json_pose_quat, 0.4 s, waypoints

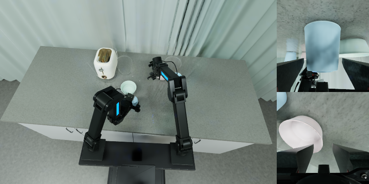R 558 -128 78, 43 -3 -90, -42 88 -23, 40. L 330 48 70, 78 -35 -51, 41 91 0, 80. Camera -155 -8 1072, 49 2 -87, 5 -100 0
{"right": {"position": [0.558, -0.128, 0.078], "rotation": [0.211, -0.238, 0.946, -0.067], "gripper": 0.040}, "left": {"position": [0.330, 0.048, 0.070], "rotation": [0.482, 0.182, 0.851, -0.103], "gripper": 0.080}}

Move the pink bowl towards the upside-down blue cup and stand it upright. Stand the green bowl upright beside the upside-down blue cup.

{"right": {"position": [0.557, -0.128, 0.076], "rotation": [0.208, -0.239, 0.946, -0.067]}, "left": {"position": [0.329, 0.048, 0.118], "rotation": [0.479, 0.181, 0.852, -0.104], "gripper": 0.083}}
